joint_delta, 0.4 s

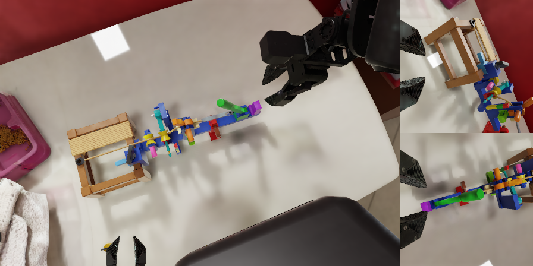R joints -95 -72 101 -131 -53 57 30, 370 -214 277, 10 32 -94, 97 -25 2, 38. L joints -21 68 -121 -111 18 -27 78, 152 239 119, 86 -15 -48, -32 -90 -29, 35. Camera 168 29 942, 23 -8 -97, -33 -94 0

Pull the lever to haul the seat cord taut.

R519642501565544497533499 L617480548654487274510501
